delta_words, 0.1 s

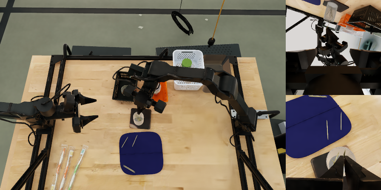R -20 912 306, -32 76 -56, -88 -3 47, 1. L -206 864 304, 97 17 17, -22 28 93, 80. Camera 1023, 0 92 39, 100 1 0

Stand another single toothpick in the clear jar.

R left 1 down 22 tipnear 3 cw 3 close 1 L right 0
